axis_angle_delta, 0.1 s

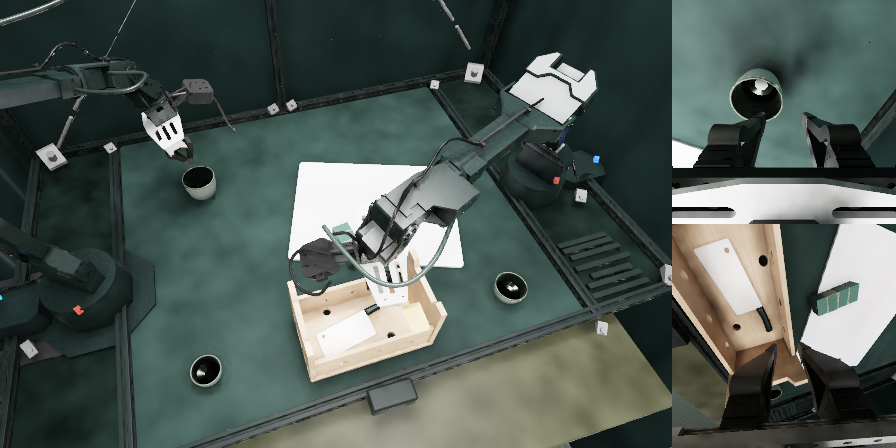R -165 -18 123, 21 -6 -98, 97 -12 21, 27. L 234 250 96, 6 -23 -97, 97 23 1, 40. Camera -461 150 705, 56 -19 -81, -31 -95 1

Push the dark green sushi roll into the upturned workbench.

right position: 2.2 0.0 -0.7; rotation: 0.12 0.10 -0.99 11.3; gripper: 3.2
left gripper: 3.9
